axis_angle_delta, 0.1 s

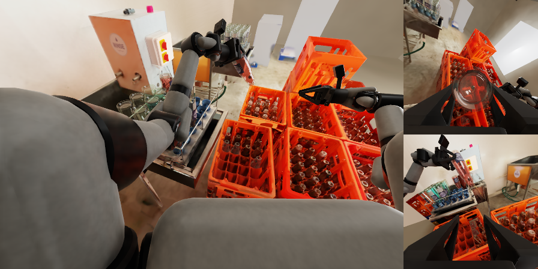R 597 -358 549, 44 88 -17, 82 -48 -31, 48. L 712 -82 654, 63 -72 -29, -51 -66 55, 57. Base. Camera 62 63 871, 67 0 -74, 1 -100 1

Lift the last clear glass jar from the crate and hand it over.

right position: 0.3 1.8 -4.1; rotation: -0.93 0.23 0.28 16.9
left position: 0.7 5.5 -0.3; rotation: 0.97 0.03 0.22 14.4; gripper: 1.6
base: 0.0 0.0 0.0
